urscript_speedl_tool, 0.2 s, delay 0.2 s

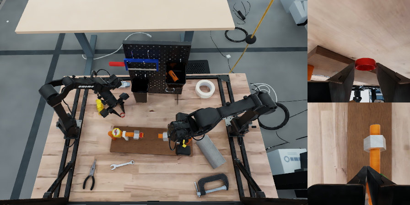R 84 846 235, -34 94 2, 6 0 100, 0. L -216 982 416, 47 74 -47, 71 0 70, 28. Camera 1029, -3 89 45, 100 3 0

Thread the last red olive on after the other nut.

speedl(in_tool([-0.010, -0.004, -0.006, 0.00, 0.00, 0.00]), a=5) # right
rq_move(255) # right
speedl(in_tool([0.000, 0.000, 0.000, 0.00, 0.00, 0.00]), a=5) # left
rq_move(203) # left
